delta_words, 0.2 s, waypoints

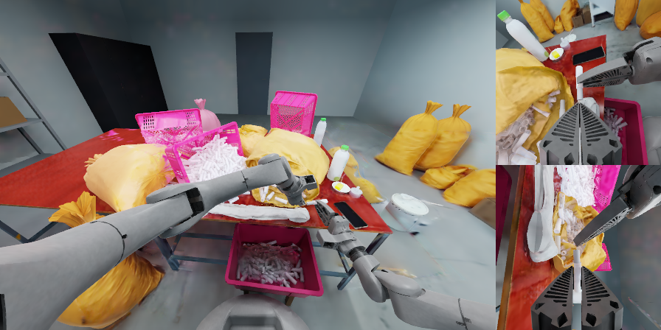R 339 559 502, -14 8 99, -1 -100 8, 17. L 266 554 505, 50 81 31, 10 30 -95, 0. Base. Camera 659, 0 55 83, 100 0 0

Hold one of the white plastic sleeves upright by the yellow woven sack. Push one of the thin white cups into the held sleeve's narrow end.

R right 0 tipaway 0 close 13 L right 6 down 1 near 1 tipaway 0 B500500500
